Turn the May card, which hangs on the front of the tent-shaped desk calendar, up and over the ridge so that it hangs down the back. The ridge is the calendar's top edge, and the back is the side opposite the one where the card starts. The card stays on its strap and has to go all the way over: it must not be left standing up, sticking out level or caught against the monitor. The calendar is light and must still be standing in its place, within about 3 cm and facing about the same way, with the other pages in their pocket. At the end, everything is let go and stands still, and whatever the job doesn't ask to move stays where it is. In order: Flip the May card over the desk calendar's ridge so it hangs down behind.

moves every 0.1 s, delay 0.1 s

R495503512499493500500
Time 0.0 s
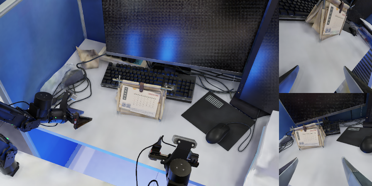C549 R530716388503518598596528492088 L448734428584543533552453429089

R490505524498485501500
R485501531500480500500
R484495532503478499500
R484495533504478499500
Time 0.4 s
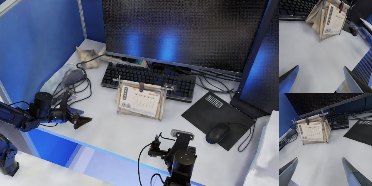C549 R526722395485526595595531506088 L448734428584543533552453429089

R484497533504478499500
R484501532503479499500
R485505531502479499500
R485509528501480500500
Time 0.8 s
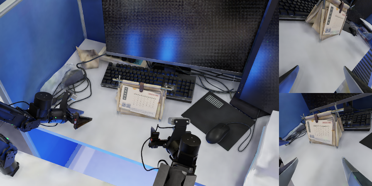C549 R522724408462527589590533528088 L448734428584543533552453429089

R486510523501482500500
R488508518501485500500
R492503510501491500500
R493503507501492500500
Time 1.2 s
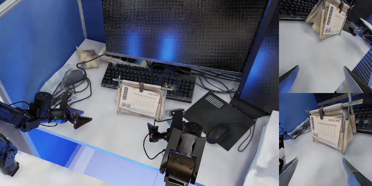C549 R518728416446527580583534544088 L448734428584543533552453429089

R494505507500492501500
R494506508499492501500
R494505506500493501500
R494504504500494501500
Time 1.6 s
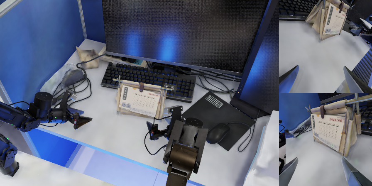C549 R517730420440527575579534550088 L448734428584543533552453429089

R494503504500494501500
R494502505500494500500
R494504504499494500500
R495503501499495501500
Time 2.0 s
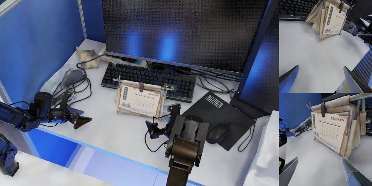C549 R516732422437528572577535554088 L448734428584543533552453429089

R497501499500497501500
R497499498
R498499499
R498499499
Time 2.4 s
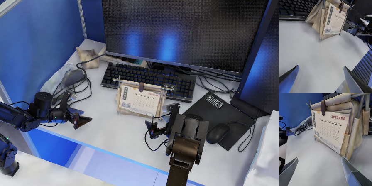C549 R516733423435528571575535555088 L448734428584543533552453429089

R498499499
R498498499
R498498499
R498498499
R498498499
R498499499
R498499499
R498499499
R498499499
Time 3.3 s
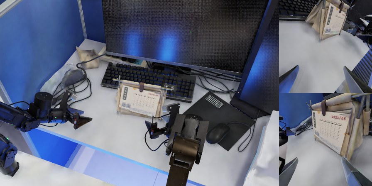C549 R515733423435528571575535556088 L448734428584543533552453429089

R499499499
hold
hold
R496507507
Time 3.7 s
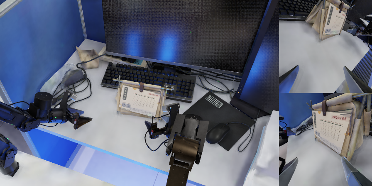C549 R515733423435528570575535556088 L448734428584543533552453429089

R493514515
R492516520
R495513521
R497509518
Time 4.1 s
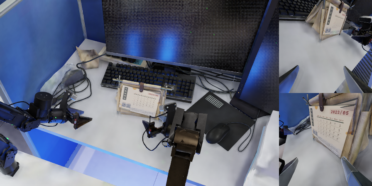C549 R512738427433528569574536557088 L448734428584543533552453429089

R499506514
R497502510
R494501507
R491499505
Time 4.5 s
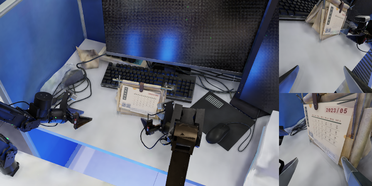C549 R511740432433528569574535557088 L448734428584543533552453429089

R489499504
R489494496
R489490488
R491480481
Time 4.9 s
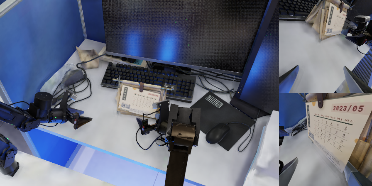C549 R506739431433528569574535557088 L448734428584543533552453429089

R493474477
R494465475
R495459475
R496452482
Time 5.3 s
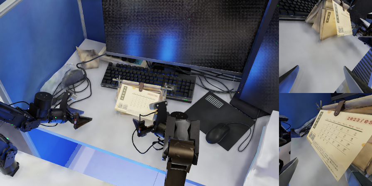C549 R503727422433526570574534558088 L448734428584543533552453429089

R498450488497501501500
R500450499496501501500
R502450506496501500500
R504454517497501500500
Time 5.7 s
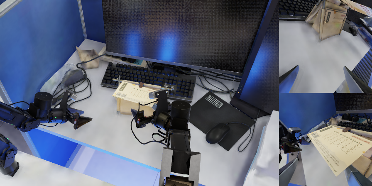C549 R502707420433526570574534558088 L448734428584543533552453429089

R506457525497501500500
R508465535
R509471540
R509483540
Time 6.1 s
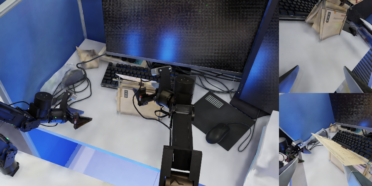C549 R504690431433527569574535558088 L448734428584543533552453429089

R509490537
R507495529
R505496524
R505497521
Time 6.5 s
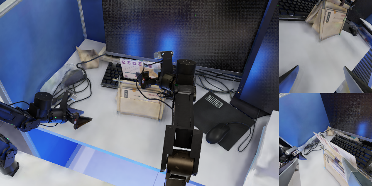C549 R507687444433528569574536557088 L448734428584543533552453429089

R504499519
R504499515
R503498510
R503491511
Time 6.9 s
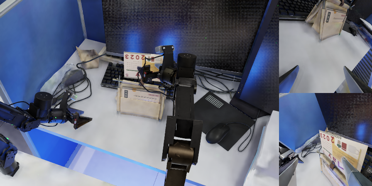C549 R508687451433528569574536557088 L448734428584543533552453429089

R503485513
R502488509
R501495502
hold
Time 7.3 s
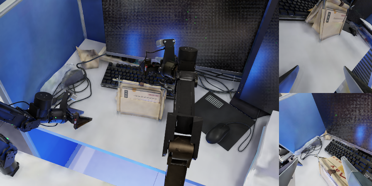C549 R509683455433528569574535557088 L448734428584543533552453429089

hold
hold
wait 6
R503489484
R507479467
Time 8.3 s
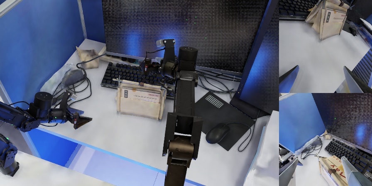C549 R509683454433528569574536557088 L448734428584543533552453429089

R509470453
R509470450
R508477455
R507482461
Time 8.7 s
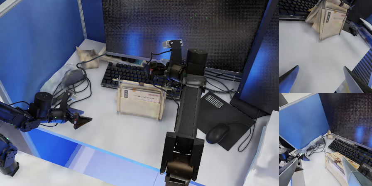C549 R513671438434527570574534557088 L448734428584543533552453429089

R503493477
R500501491
R500505499
R500504500
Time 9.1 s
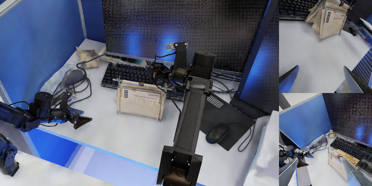C549 R515667431434527570574535557088 L448734428584543533552453429089

R499504500
R499504500
R500504500
R500503500
R499503500
R499503500
R499503500
R499503500
R500503500
R500503500
R500503501
R499503500
R500503500
R500502501
hold
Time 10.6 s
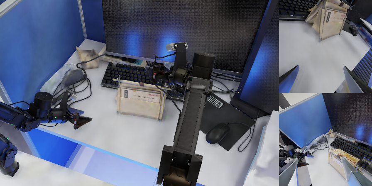C549 R515667431434528569574535557088 L448734428584543533552453429089

hold
hold
hold
hold
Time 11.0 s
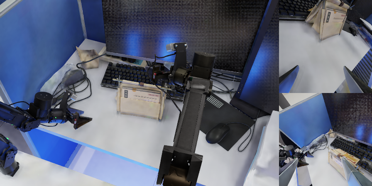C549 R515668431434528569574535557088 L448734428584543533552453429089

hold
hold
hold
hold
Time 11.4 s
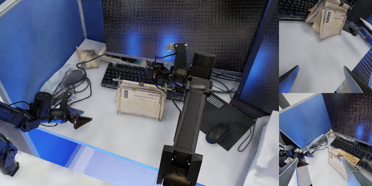C549 R515668431434528569574535557088 L448734428584543533552453429089

hold
hold
hold
hold
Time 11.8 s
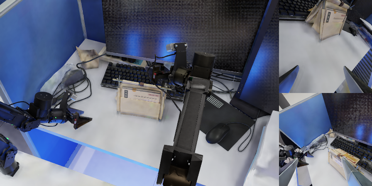C549 R515668431434528569574536557088 L448734428584543533552453429089

done
